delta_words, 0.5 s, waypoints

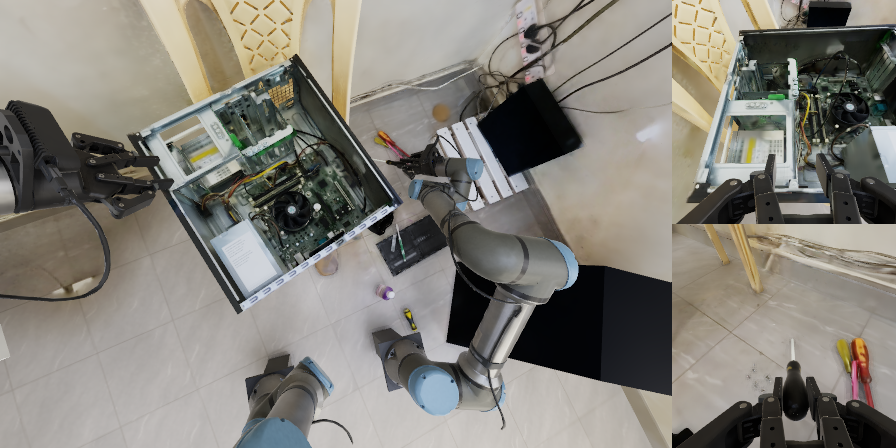R 407 1009 433, -60 72 35, 50 0 86, 27. L -259 456 157, 53 77 37, 57 0 -82, 44. Camera 1180, 12 98 15, 99 -12 0

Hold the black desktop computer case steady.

R right 53 down 92 near 31 tipnear 5 tipright 8 close 27 L right 0 close 1
